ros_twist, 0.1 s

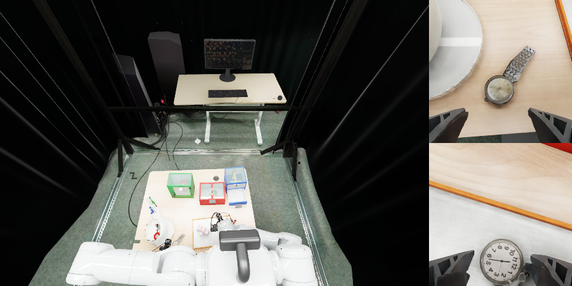R 278 42 24, 39 14 -91, 35 -94 1, 50. L 144 327 70, 43 -3 -90, -7 -100 0, 54. Camera -57 72 1274, 64 -1 -77, -3 -100 -1

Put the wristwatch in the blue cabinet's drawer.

right_twist: {linear: {x: 0.003, y: -0.019, z: 0.063}, angular: {x: 0.01, y: -0.02, z: 0.00}}
right_gripper: {position: 0.051}
left_twist: {linear: {x: 0.000, y: 0.000, z: 0.000}, angular: {x: 0.00, y: 0.00, z: 0.00}}
left_gripper: {position: 0.054}
